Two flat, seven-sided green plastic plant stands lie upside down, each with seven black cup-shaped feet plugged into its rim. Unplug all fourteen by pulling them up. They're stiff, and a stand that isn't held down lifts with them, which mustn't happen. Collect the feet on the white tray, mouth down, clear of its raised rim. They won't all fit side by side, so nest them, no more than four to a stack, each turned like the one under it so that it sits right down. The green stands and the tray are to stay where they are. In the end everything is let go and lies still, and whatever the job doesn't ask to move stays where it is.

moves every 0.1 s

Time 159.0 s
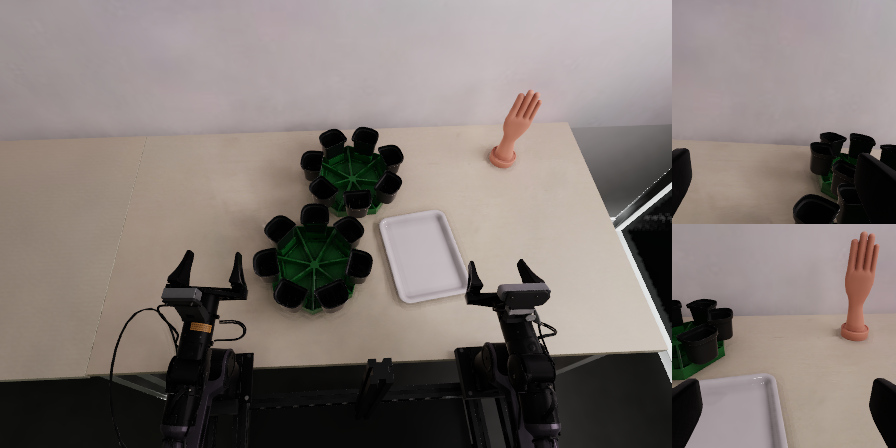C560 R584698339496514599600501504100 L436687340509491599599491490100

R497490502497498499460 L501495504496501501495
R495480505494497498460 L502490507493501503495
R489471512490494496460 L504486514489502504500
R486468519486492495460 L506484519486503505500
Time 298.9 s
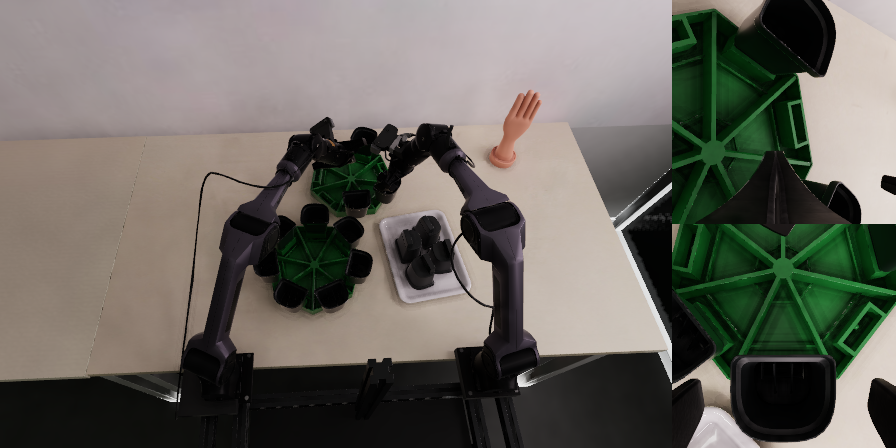C560 R533722416466591523554499584098 L511724431551574544581441505000

hold
hold
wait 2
R499506500 L500505500
R498511499 L499511501
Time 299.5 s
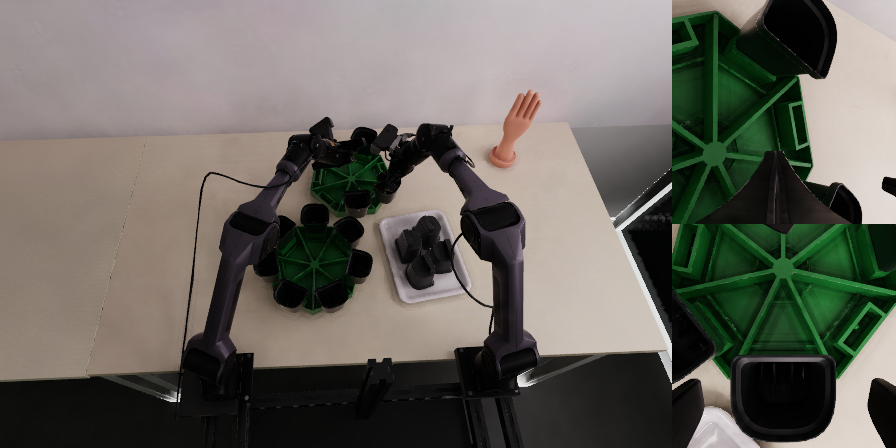C560 R533722416466591523554499584098 L511725432551573545581441505000

R498521500 L498524501
R498529500 L498534501500500501500
R499529501 L499538501
R500527501 L501538500
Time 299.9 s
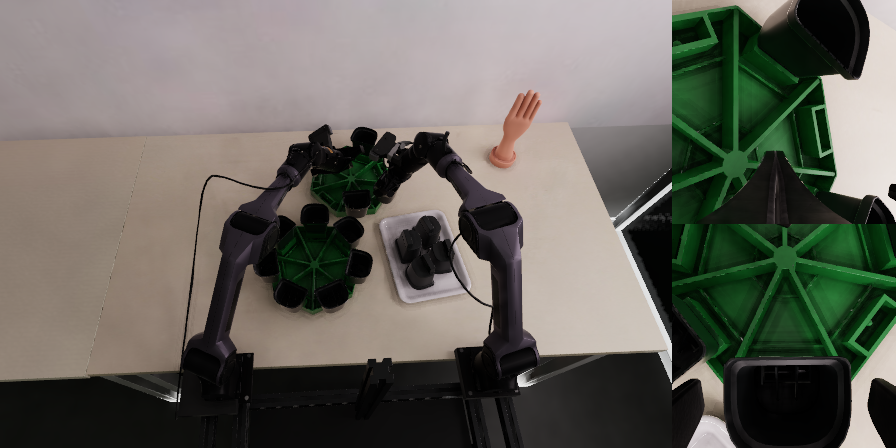C560 R533730416466591522555501583098 L509733432550574546581442504000

R500520501 L502534499
R500516501 L502530499
R500511501 L502524499
R500507501 L501520499
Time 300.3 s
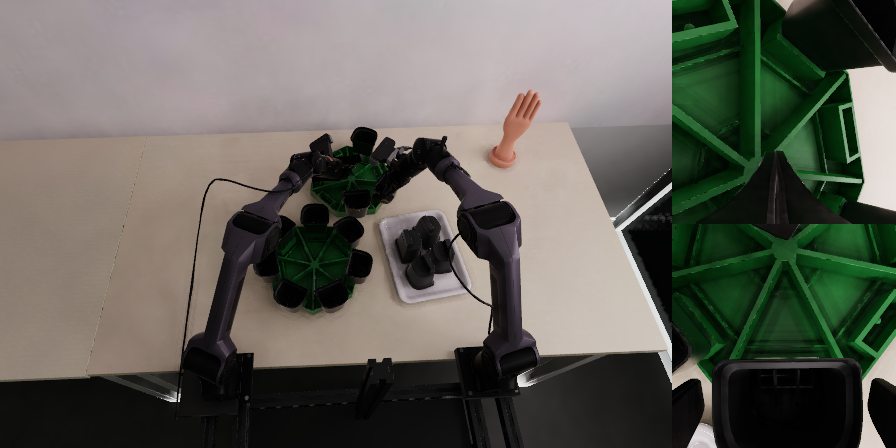C560 R533734416466591523555500583098 L509741432550574546581442504000

R500505500 L502521499
R500504500 L502522499
R500504500 L502525497498501500500
R500504500 L501527495497501500500
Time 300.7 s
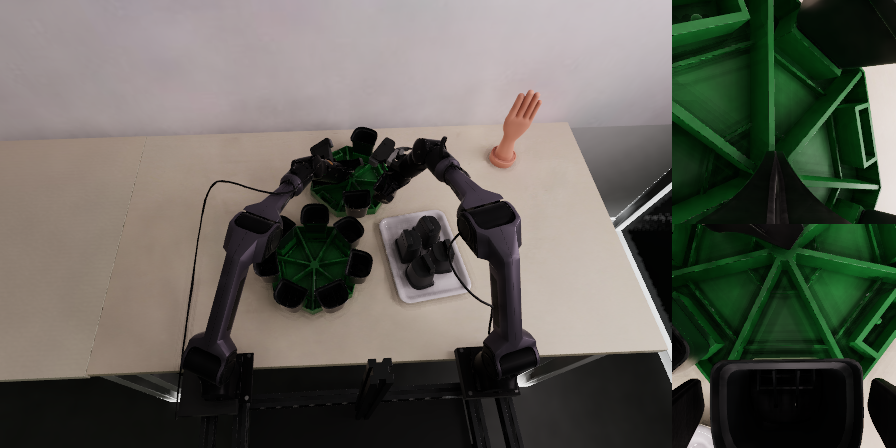C560 R533734416466591523555500583098 L510745433550573546581442503000

R500503500500499500486 L500521491495501501500
R500502500500500500486 L498520486492501503500
R500501500500500500466 L497520486491501503500
R500500500500500500472 L498520486492501503500
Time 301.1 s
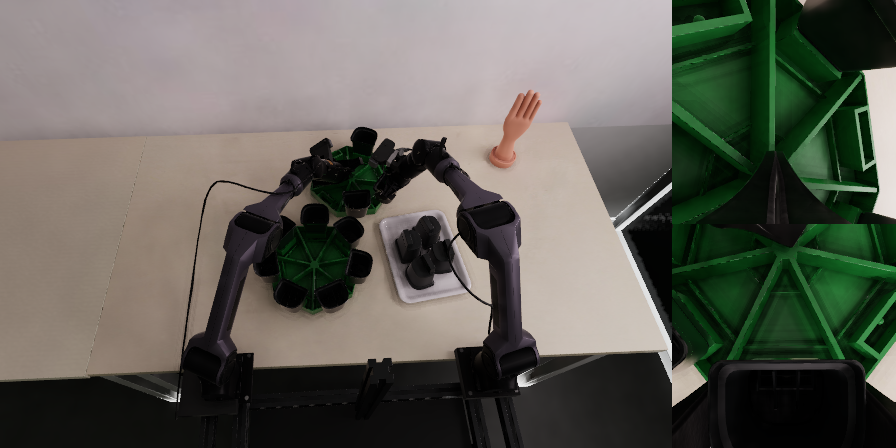C560 R533735416465591523555500584074 L510745433550573546581441505000

R500500500500500500483 L499519487493502503500
R500500500500500500483 L499519488494502502500
R500500500500500500483 L499519488494502502500
L499520487494503502500
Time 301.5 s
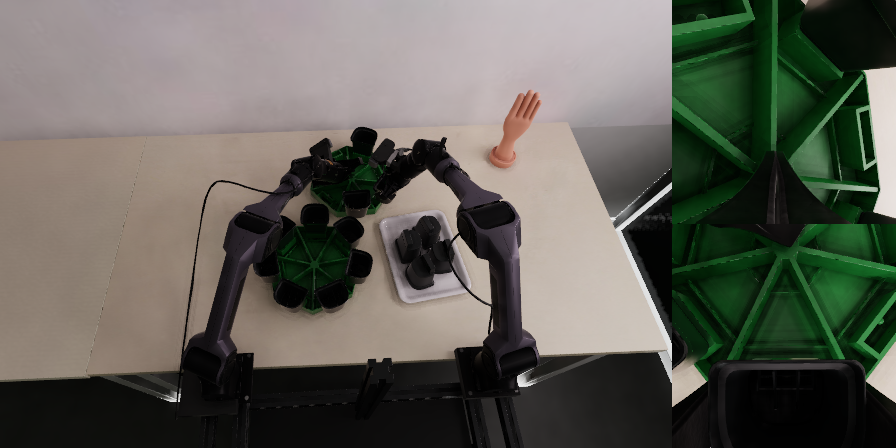C560 R533735416465591523555500584074 L509745433550573546581442506000

L499519488494503503500
L499532486492503503500
L500547482490503504500
L500554480489504504500
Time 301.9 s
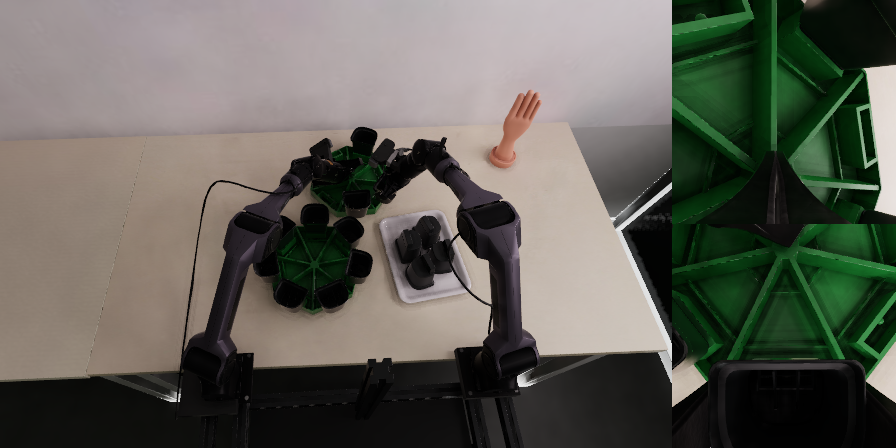C560 R533735416465591523555500584074 L509745433550573546581442505000

R500494501 L499552481489503504500
R500488501502500501490 L498551481489503504500
R500479501503500502490 L497551481489502504500
R500473502504500502490 L498551481489502505500
R500469501505500502490 L498551481489502505500
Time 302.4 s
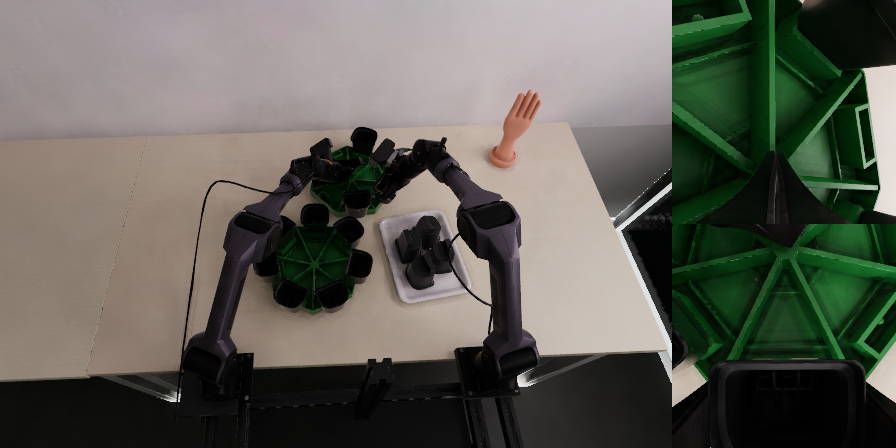C560 R533735416465591523555500584074 L510745433551573546581441504000

R499469501505500502490 L497551481489502504500
R499465501505500503490 L497551480489502505500
R499462502505500503490 L497551481489502505500
R499460502506500503490 L497551481489502505500
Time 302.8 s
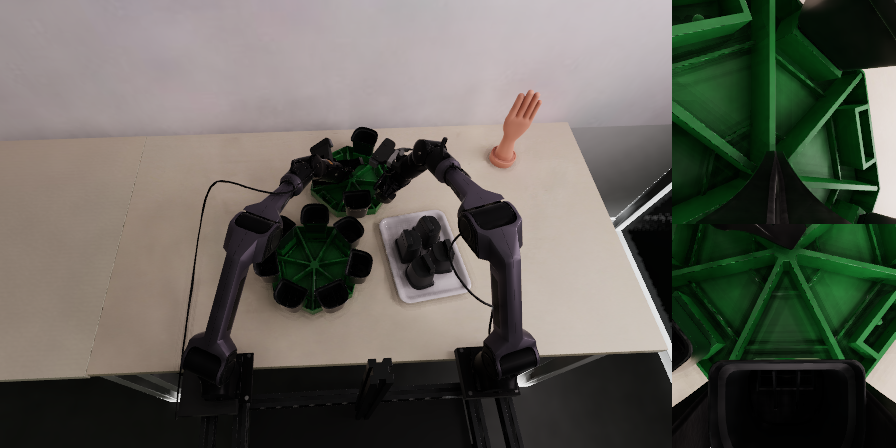C560 R533734415465591524555499584074 L510745433551573545581441504000

R499459503506500503490 L497551481489502505500
R499459503506500503490 L497551481489502505500
R499460503506500503490 L496551481490502505500
R500468504505501503490 L496551481490502505500
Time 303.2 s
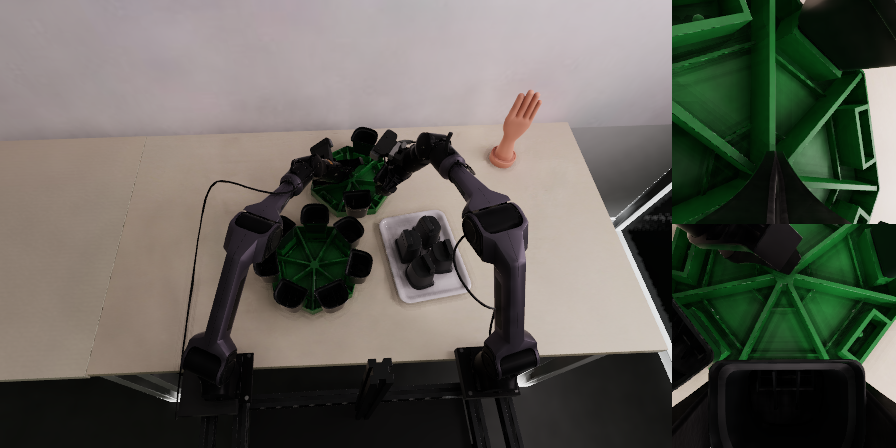C560 R532725416463589528554496584074 L510745433551573545581441505000

R501481502503501502490 L496551480490502505500
R502487501 L497550481490502505500
R502488501 L497550481490502505500
R502489501 L497550481490502505500
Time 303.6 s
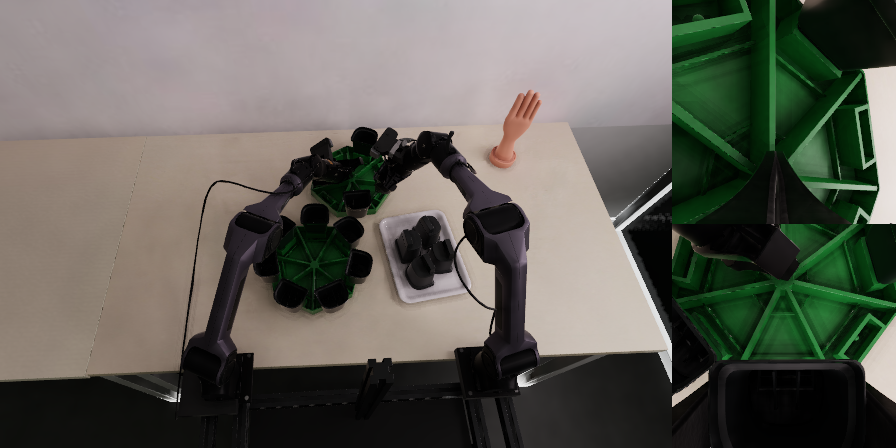C560 R532723416463588529555496584074 L510745433551573545581441505000

R503490501 L497549482490502505500
R503490501 L497549482490502505500
R502492501 L496550481490502505500
R502495500 L496551480490502505500
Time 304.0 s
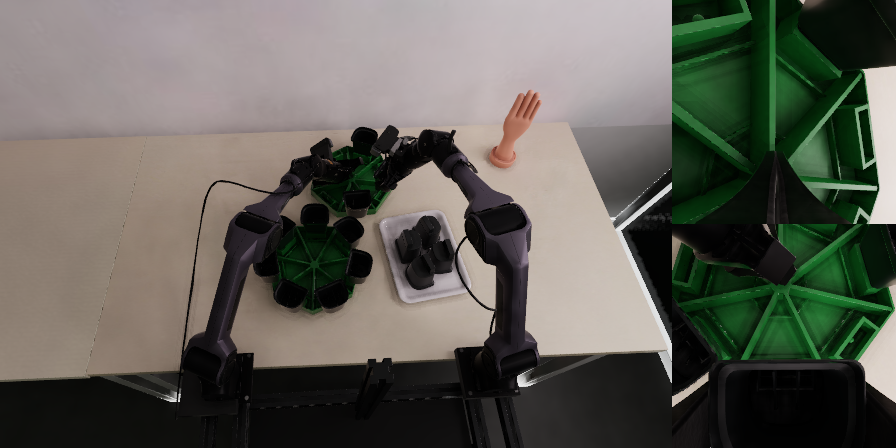C560 R532721416462588530555495583074 L510745433551573545581441505000

R502498500 L496551481490502505500
L497550481490502505500
L497550481490502505500
L497550481490502505500
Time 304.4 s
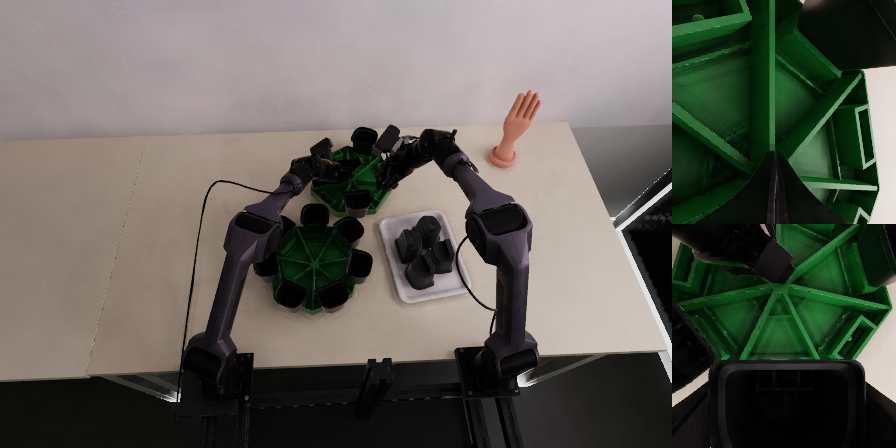C560 R533721416462588530555495583074 L510745433551573545581441505000

L496549481490502505500
L497549481490502505500
R500497499499500501490 L497538486492502504500
R500494499 L498526490494501503500
R501491499499502502490 L498516493496500502500
R501488500499502502490 L499506496498500501500
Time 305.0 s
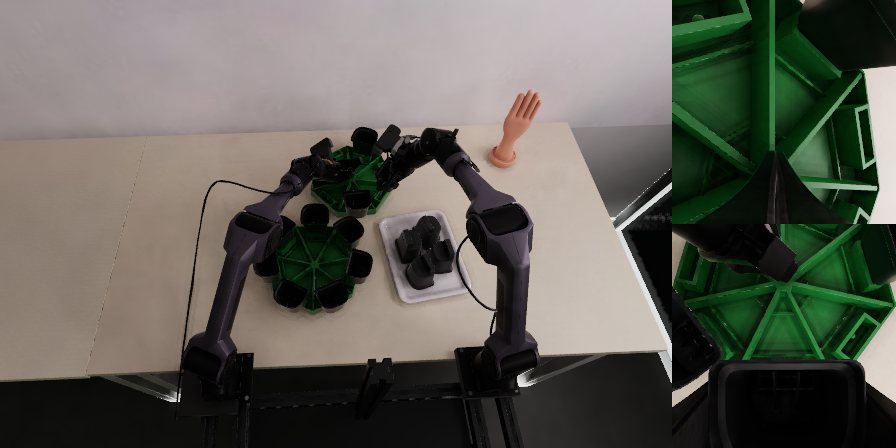C560 R533720416461588529555497583074 L510745433551573545581441505000

R504487499497506505490 L499492497499500501500
R508487497494508508490 L499479498500500500500
R509489497494509509490 L499474500
R511491495492510511490 L497463500502493496500
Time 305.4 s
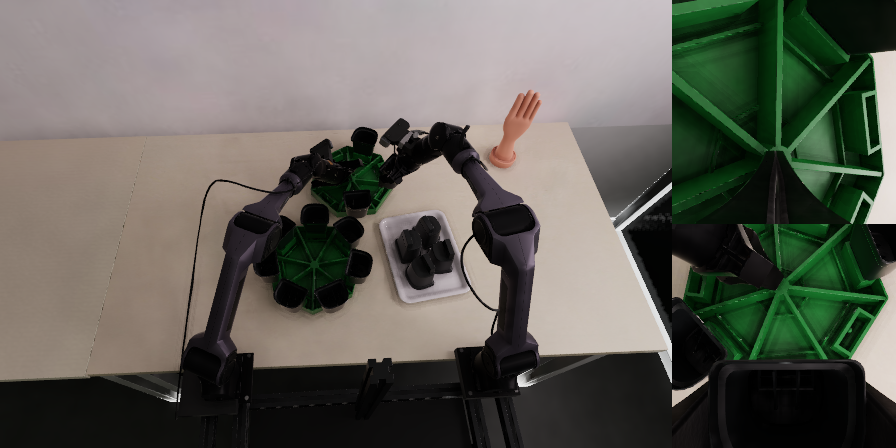C560 R535715415457586528562506578074 L509745430549577541582443507000

R512493493490512513490 L494451501504485492500
R510494491488513515490 L491446500506480488540
R509494491487514516490 L491448499507477486540
R504493490487513516490 L492453494508478485540
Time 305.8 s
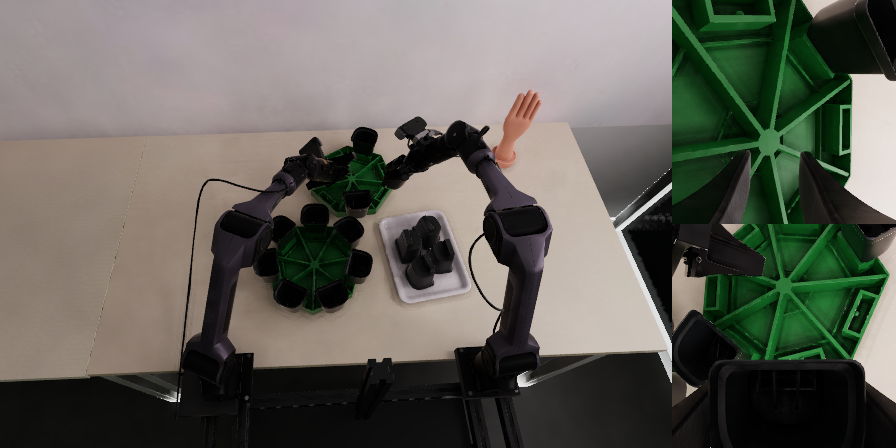C560 R539713413447581525570525567074 L504735427546574550574438524038

R501493489487513517490 L493455490507478484531
R497493488487512517490 L493455486508479484517
R493492487487512518490 L493453483509479482506
R489492486487511518490 L494452479510480482500
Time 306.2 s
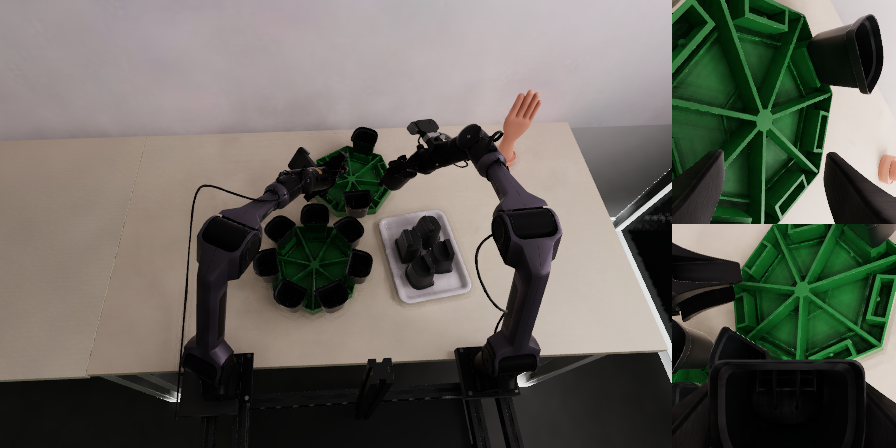C560 R538710410436573523572547551074 L500727419543567561559428537062

R487491485487510518490 L494452476511482482500
R489494489490506512490 L497460485509487485500
R488493489491505512490 L498463482509489485500
R486492488490506513490 L497461479510489484500
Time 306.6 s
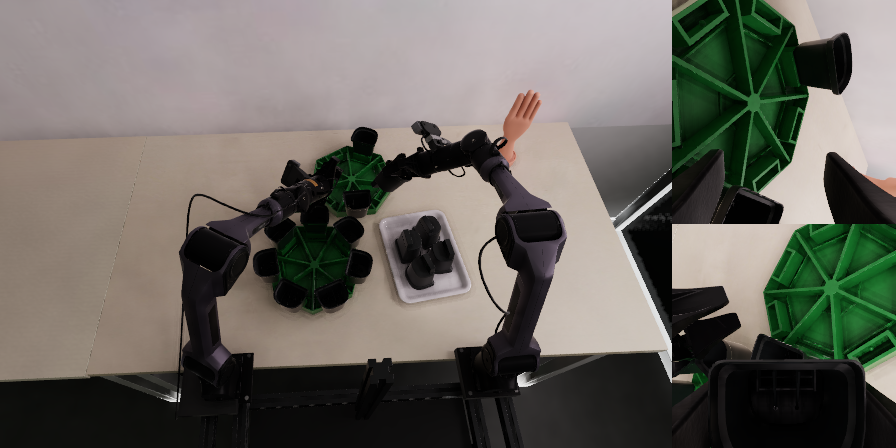C560 R535707406427565522568563539074 L497720410541559570543420542062

R487494488491505512490 L498462481510490485500
R484493487490505512490 L499460479511492485500
R480492485489505513490 L498459476512492484500
R481493486490504512490 L498462479511492485500
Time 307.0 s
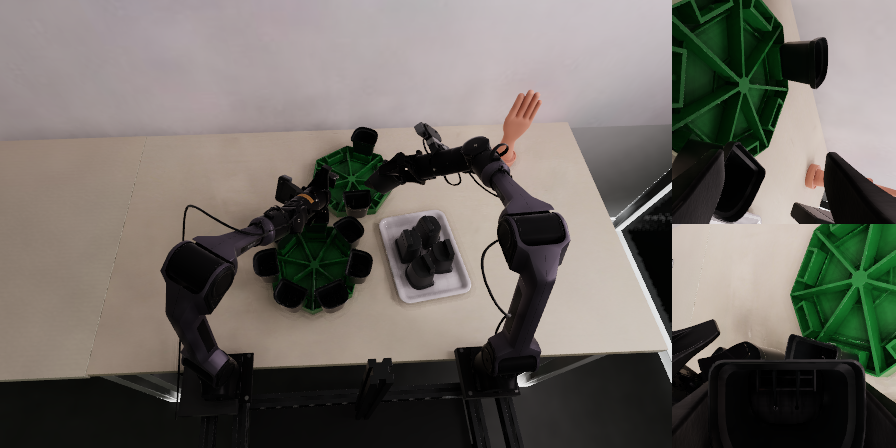C560 R531704403421557522561575526074 L496714400541549577528413541062

R478491484489503513490 L498461477511493484500
R475490482488503514490 L497460473512494482500
R478492483489502512490 L498463478510495483500
R477490482488502513490 L498463477511495482500
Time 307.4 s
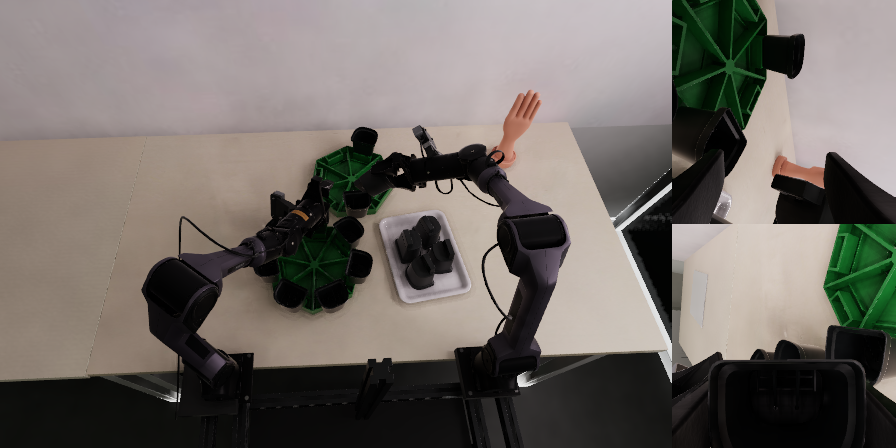C560 R525701399415548520551585514074 L494708391543539582513408538062

R476490481488503514490 L499462476512497483500
R480492483490502512490 L499465481511497485500
R481491484489502512490 L500466484510498485500
R483491485489502511490 L501467486510499485500
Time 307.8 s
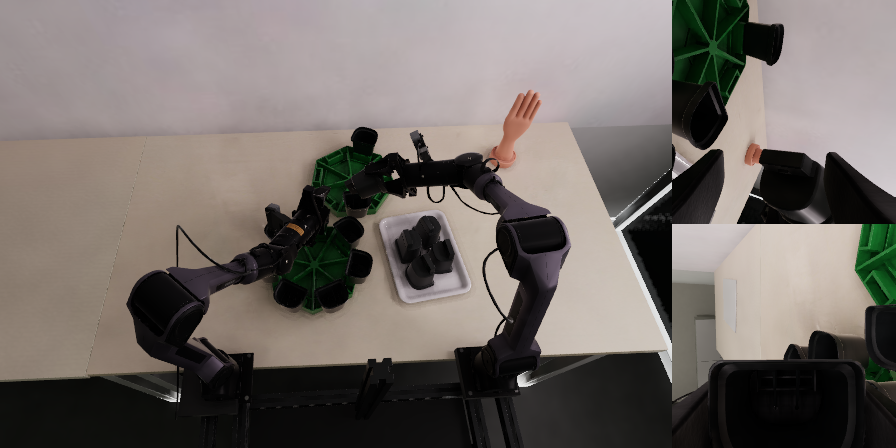C560 R520698395410539520540592502074 L493703383545529584500406533062

R484491486489502511490 L501468487510499485500
R487494488493501508490 L502472492509499489500
R488493489493501508490 L505473497509499490500
R490493490492502508490 L506474501508500490500
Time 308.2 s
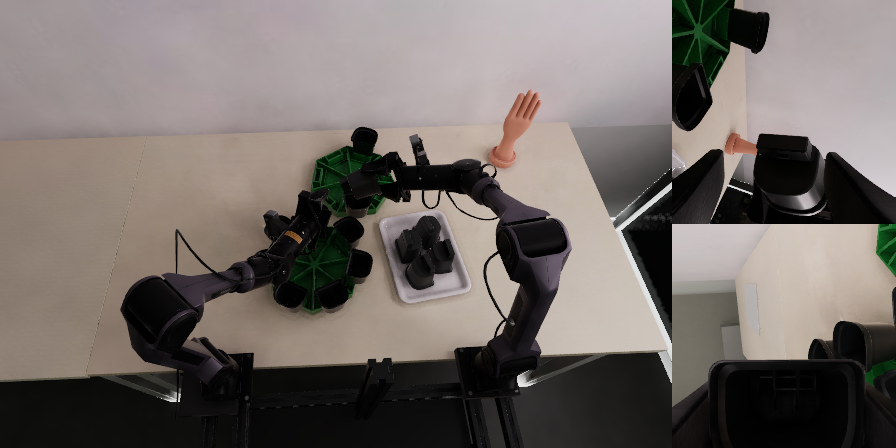C560 R517696393408532521531595493074 L493699380547522586491405529062

R490492490491502508490 L506474503508500490500
R490492490492502508490 L506476503507500490500
R492495492494500506490 L505480503507499493500
R494495492495501506490 L505483505506499494500
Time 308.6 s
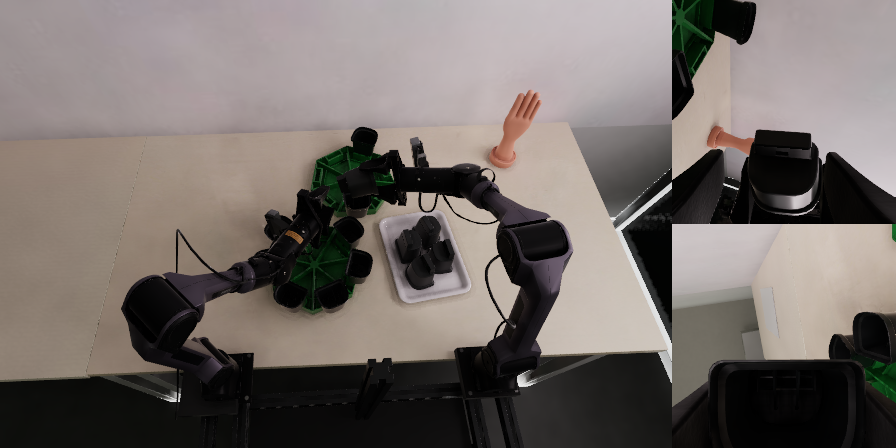C560 R515694391406527523524596485074 L494697380548517586485405527062

R495494493494501507490 L506484507506500496500
R495494493493501507490 L506484509505500496500
R495496494495500506490 L505482508506499496500
R495498494497499503490 L504480507506499495500
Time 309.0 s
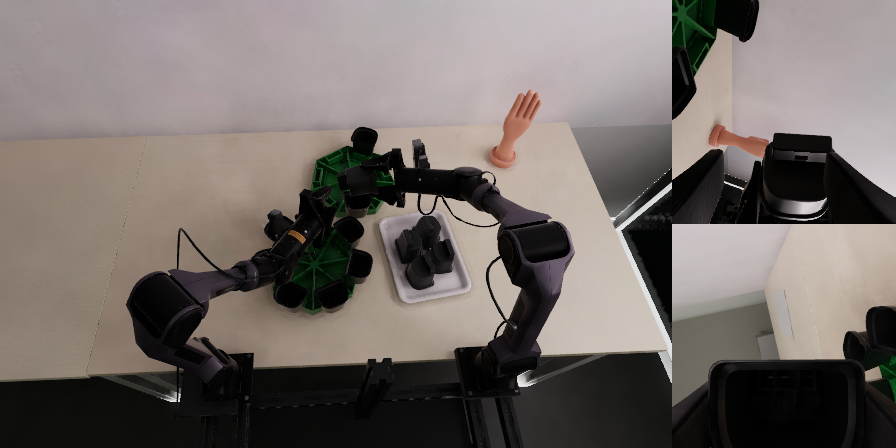C560 R515692391406522525517596479074 L496698381549517586485405527062

R495499494 L502480506506499496500
R495500494 L502480506506499496500
R496500494 L502480505506499496500
R497500495 L502480505506499496500
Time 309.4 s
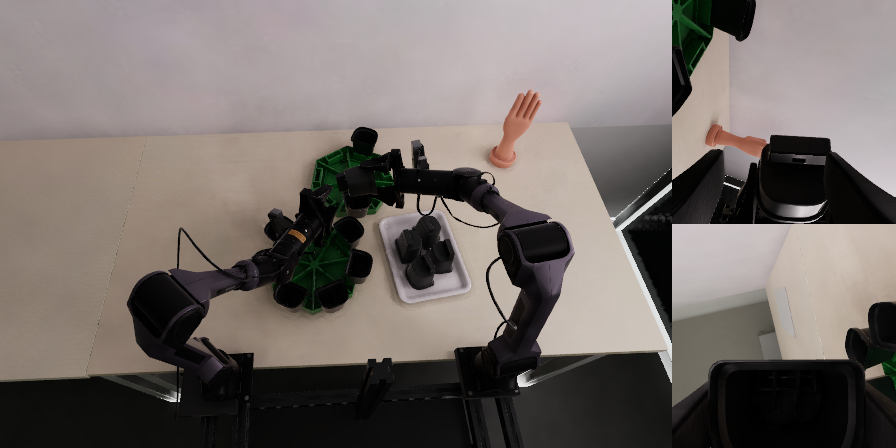C560 R515692390405522524517596478074 L496697382549515586484405526062

R498500497 L501483504505499496500
L500489503503499498500
L500494501
L500497500
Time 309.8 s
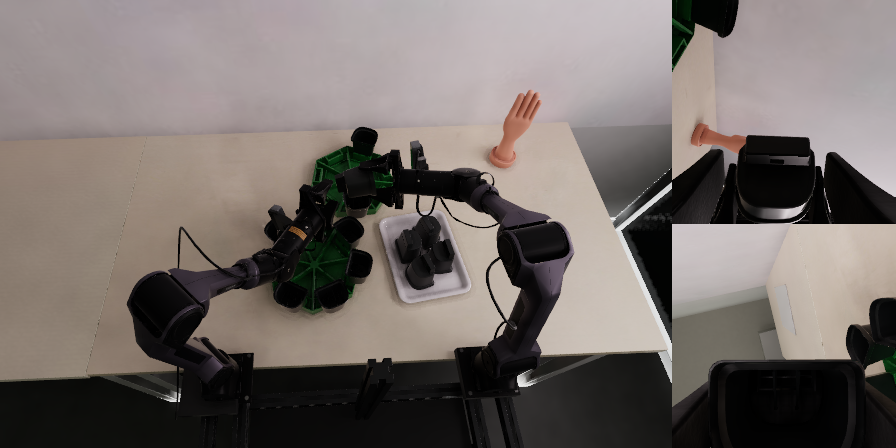C560 R514692390405522523517596478074 L496694383548511587482404523062

hold
hold
hold
L502500504
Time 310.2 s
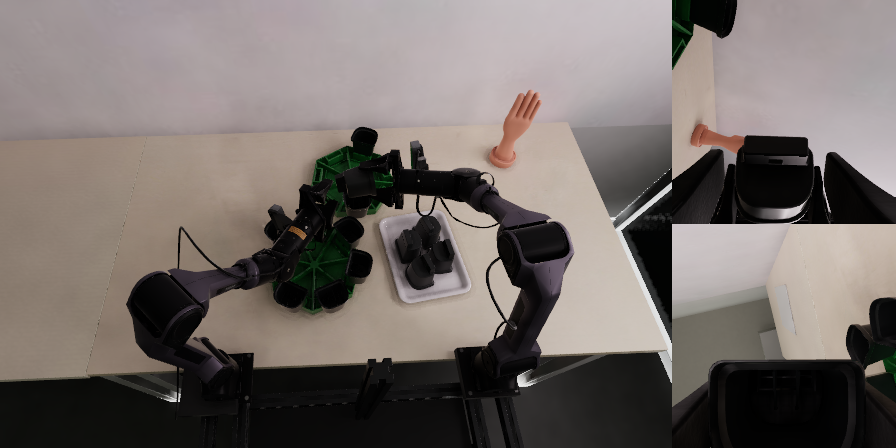C560 R514692390405522523517596478074 L496693383548511587482404522062

L504501508499499500500
L506502514
L508506517498499502500
L509509517497499502500
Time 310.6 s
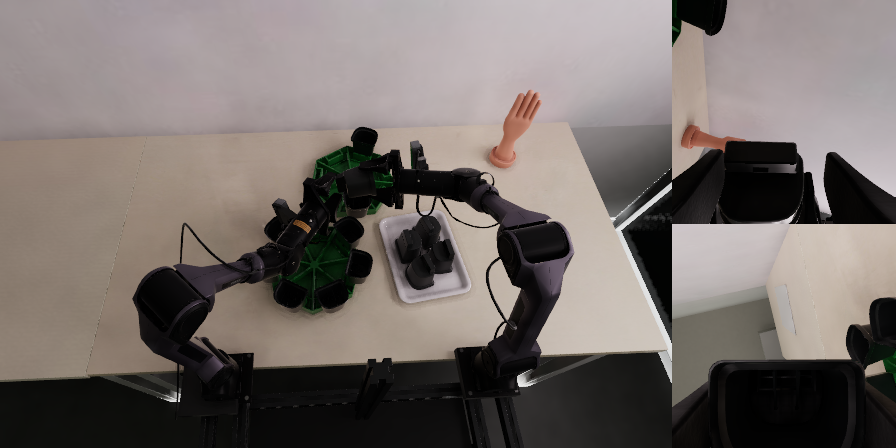C560 R514692390405522523517596478074 L499691386548510587481404521062

L507510516497499502500
L504510512497500501494
L503509509498500501494
L502509505498500501468
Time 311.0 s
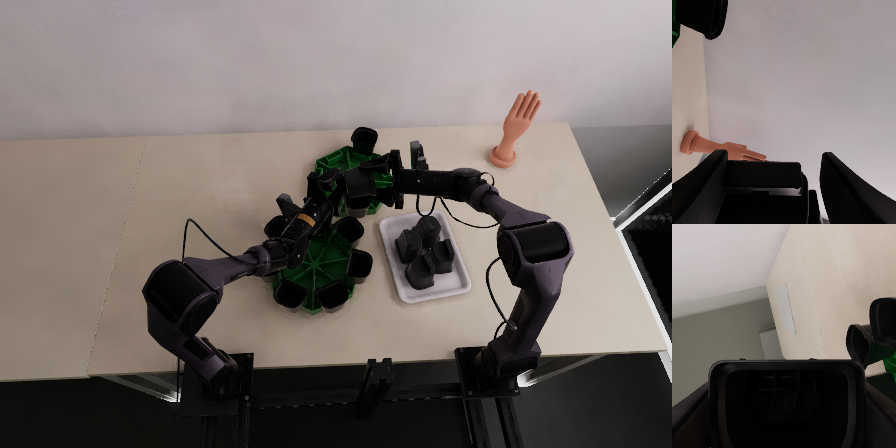C560 R514692390405521523516596478074 L500693390547511588481404522050

L502508503498501502471
L501504502499500501484
R500502499 L500502502500500501489
R500502499 L500503502500500501489
L500502502500500501489
L500502502
L500502501
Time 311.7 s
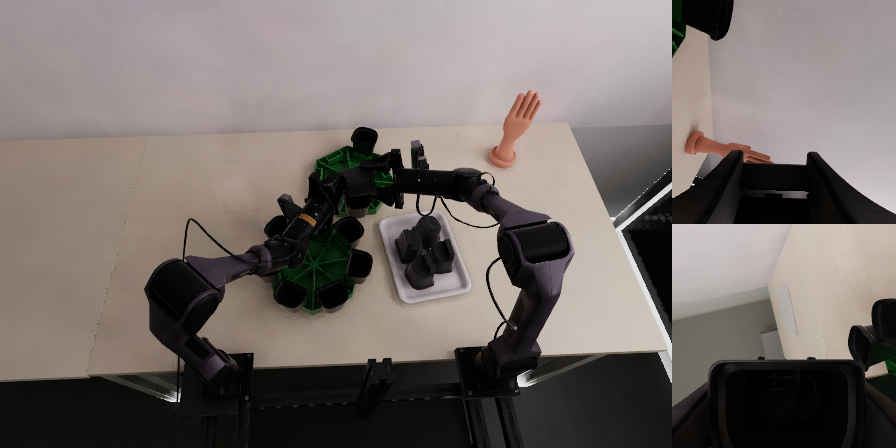C560 R514691390405521523516596478074 L501694390547512587482404523039

R499501499500500500524 L500502501
R499501499500500500524 L500502501
R499501499500500500518
hold
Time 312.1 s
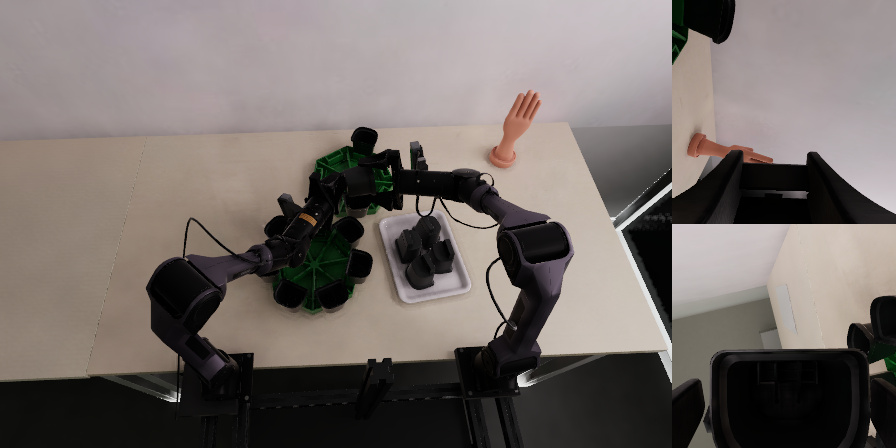C560 R514692389405521523516596478097 L501694391547513588483404523039

hold
hold
hold
R508499503 L492500497
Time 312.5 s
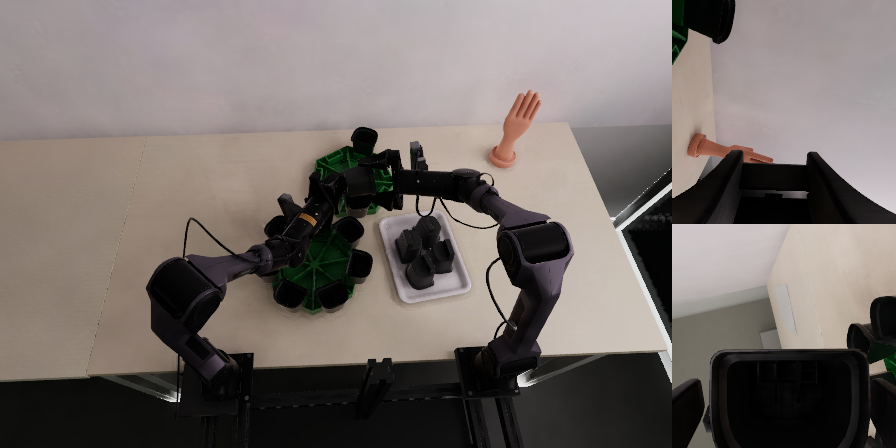C560 R514692389405521523516596478097 L501694391547513588483404523039

R515498504 L484501495
R526496510501500496500 L488503496501503505490
R536495516502501492500 L497504498502505510490
R538494523503503487500 L513503500503508516490
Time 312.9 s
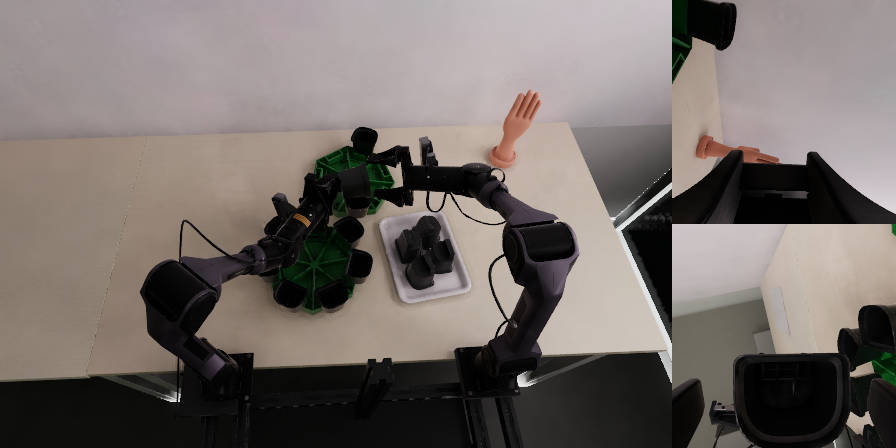C560 R521691392406526523521596480097 L498695391548515586489403522039

R536495525504504484500 L524503502504510520490
R531498526503505483460 L531502503505511521490
R529501528502507482460 L535504502505512522490
R527505529501508483460 L538506499505513522490
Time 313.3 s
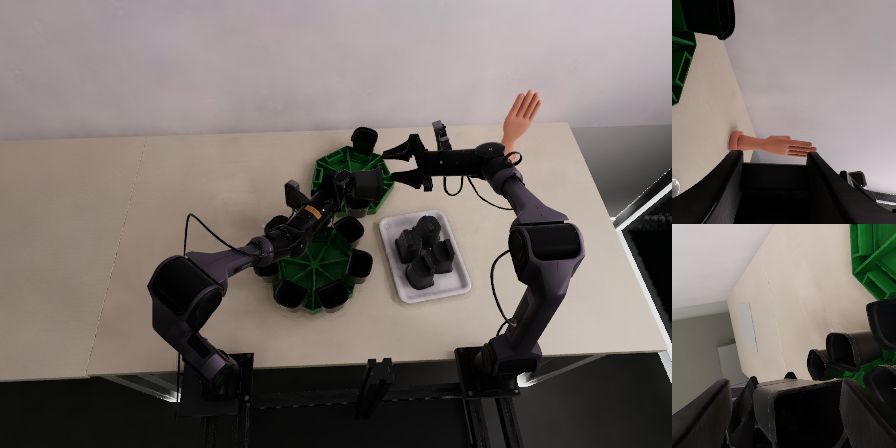C560 R530690399413541526538591483058 L507695392554521582513402517039

R526509530501508483460 L538506498506513522490
R524514531500509484460 L538506497506513521490
R523517531500509485465 L537506496506513521490
R521518531500509486481 L536505495506513520490
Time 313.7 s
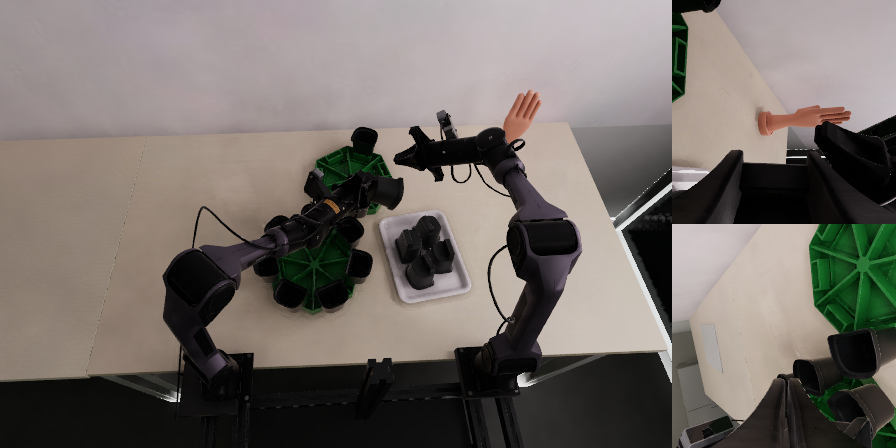C560 R536693406422555531552584482001 L519696392560528575538407505039

R520517530500509487500 L536505494506514519490
R518516529500508488500 L535505493506514518490
R516515528500508489500 L535506492506514518490
R515513527501508489500 L534505490508515519490
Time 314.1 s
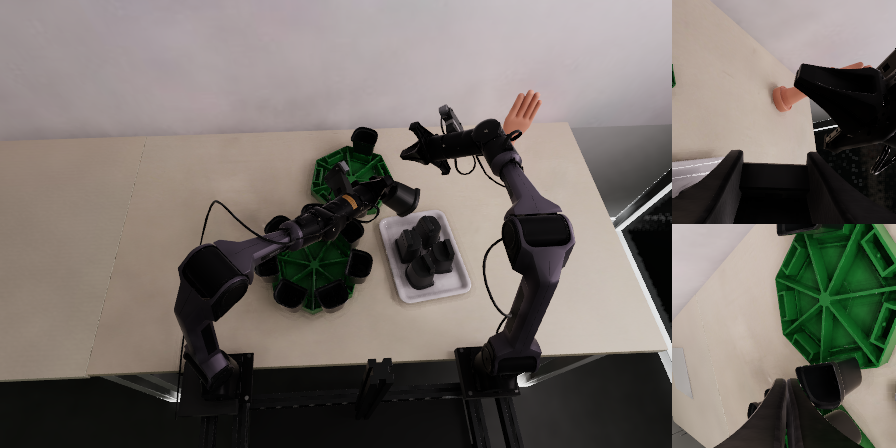C560 R541698413432564535561576479000 L530698391565535568555417490039

R514512526502508490500 L534505489508516518490
R513510525502508491500 L533505488507516517490
R513509524503507492500 L532505488507516516490
R513507523503507492500 L531504487509517517490
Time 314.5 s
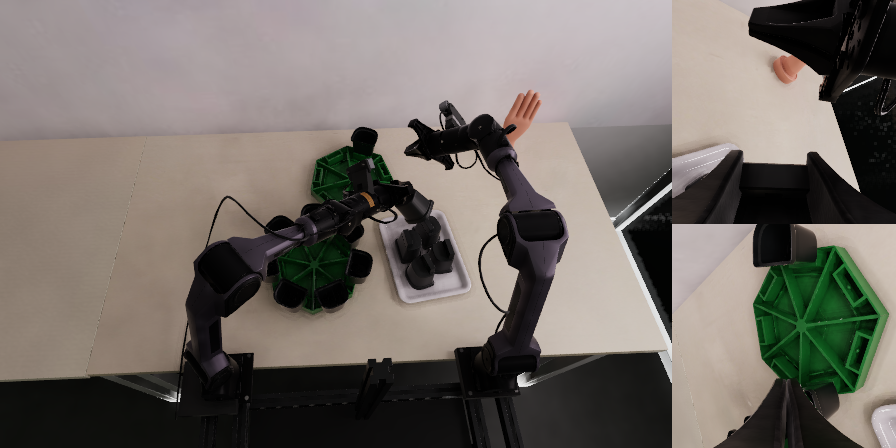C560 R544700418440570538567571476000 L539699388568541561565428475039

R512505522503507493500 L531504486509517516490
R511503520503507494500 L530504485510518516490
R511501519503507495500 L529504484509518515490
R510500517503506496500 L529504483509518514490
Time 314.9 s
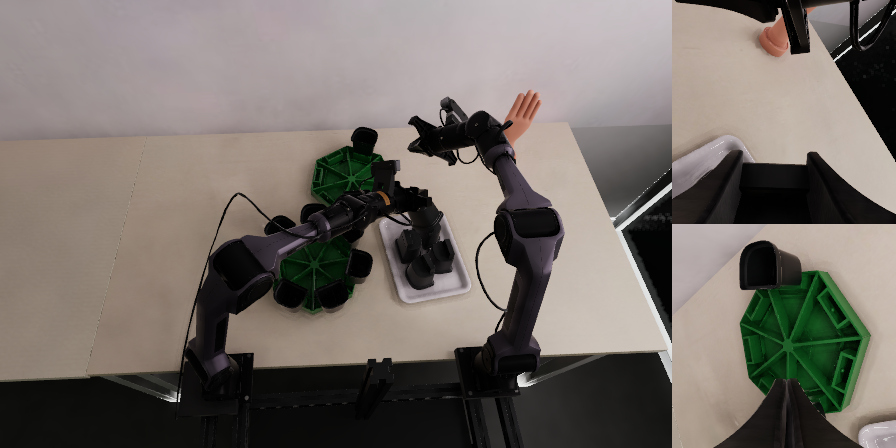C560 R548702423447573542571566475000 L549700385572548551570447451039

R509500516503505497500 L528504482508518513490
R507500513503505498500 L527504481509519513490
R507500512503504498500 L526504481509519512490
R506500511503504498500 L525504480509519511490
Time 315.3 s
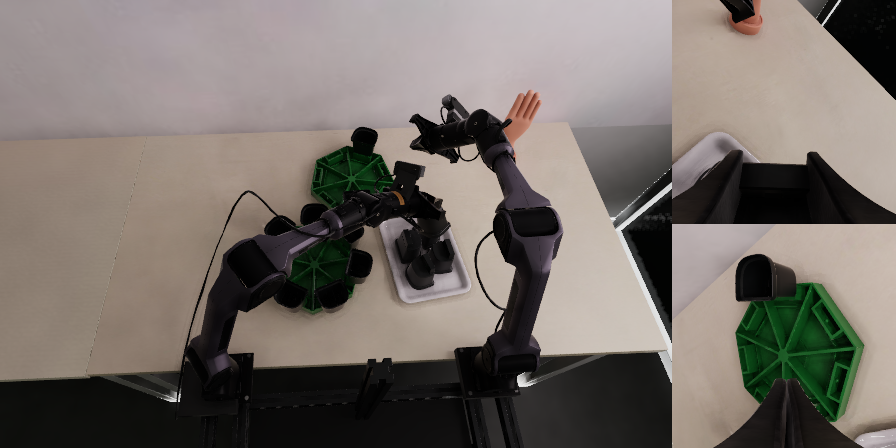C560 R549702425450574544572564474000 L557701380574553542564464432039

R506499511502504499500 L525505480509519510490
R505499511502504499500 L524505479509519510490
R505499510502504499500 L523505478510520510490
R504500509502503499500 L522504477510520509490
